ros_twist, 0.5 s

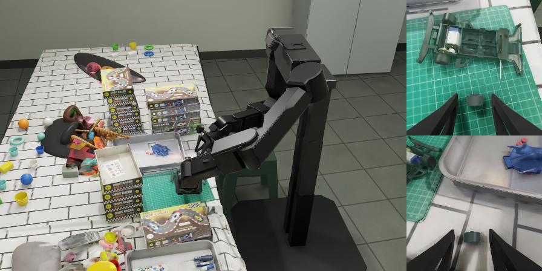R 388 12 18, 69 26 -68, 35 -94 -1, 44. L 454 251 19, -4 -61 -79, -100 6 0, 43. Camera 545 1630 1222, -9 -82 -56, -99 11 0

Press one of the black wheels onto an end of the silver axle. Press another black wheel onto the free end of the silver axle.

right_twist: {linear: {x: -0.001, y: 0.001, z: -0.010}, angular: {x: 0.00, y: 0.01, z: 0.00}}
right_gripper: {position: 0.044}
left_twist: {linear: {x: -0.001, y: 0.000, z: -0.001}, angular: {x: 0.00, y: 0.00, z: 0.00}}
left_gripper: {position: 0.044}
